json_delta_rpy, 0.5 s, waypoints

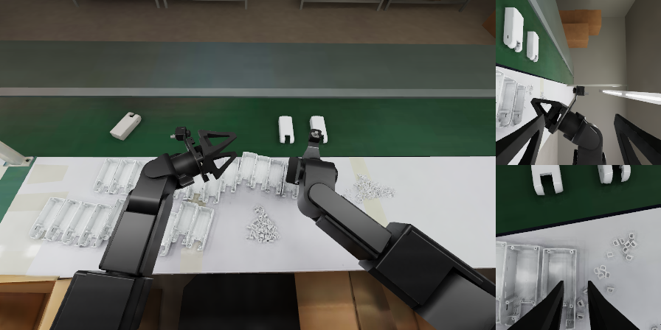R 517 -135 65, 50 -9 -86, -17 -98 0, 24. L 515 60 186, 49 -87 -1, 0 -1 100, 73. Base. Camera 217 28 609, 51 -1 -86, 1 -100 2

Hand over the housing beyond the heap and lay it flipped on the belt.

{"right": {"position": {"x": -2.8, "y": 0.4, "z": -4.8}, "grip": 0.26}, "left": {"position": {"x": -0.1, "y": -1.0, "z": -0.5}, "rotation": {"roll": -0.3, "pitch": 0.1, "yaw": -0.5}, "grip": 0.74}, "base": {"forward": -0.7, "left": 0.0, "turn_left": 0.0}}
